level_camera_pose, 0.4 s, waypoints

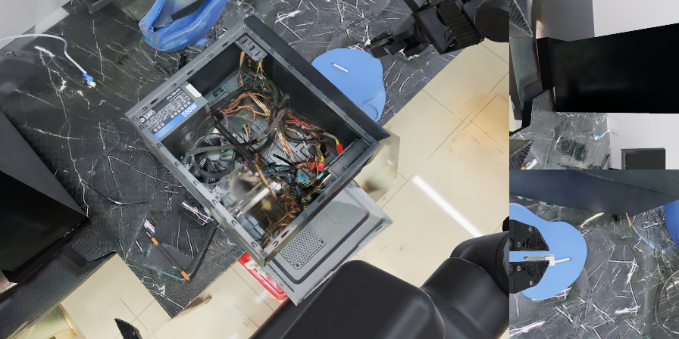R 268 828 568, -36 87 34, 66 -3 75, 13. L -313 876 -24, -55 25 80, 82 2 56, 108. Camera 1014, 0 95 32, 100 0 0
R567707392464587534566497575013 L422719244445525580582502556108

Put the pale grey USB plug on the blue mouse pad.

R572735399467591527562499579000
